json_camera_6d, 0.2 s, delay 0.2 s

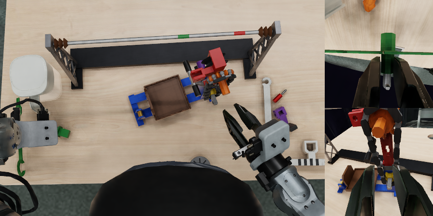R 128 8 664, -51 -78 36, 86 -43 27, 19. L -314 62 773, -24 10 96, 8 99 -9, 14. Camera 821, 0 -18 -98
{"right": {"position": [0.128, 0.008, 0.664], "rotation": [0.055, -0.444, -0.894, 0.860, -0.434, 0.268], "gripper": 0.019}, "left": {"position": [-0.314, 0.062, 0.773], "rotation": [0.967, -0.056, 0.250, 0.080, 0.993, -0.087], "gripper": 0.014}}

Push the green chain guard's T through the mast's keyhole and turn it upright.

{"right": {"position": [0.130, 0.034, 0.641], "rotation": [0.186, -0.424, -0.886, 0.682, -0.594, 0.428], "gripper": 0.019}, "left": {"position": [-0.308, 0.068, 0.752], "rotation": [0.981, -0.042, 0.191, 0.052, 0.998, -0.044], "gripper": 0.000}}
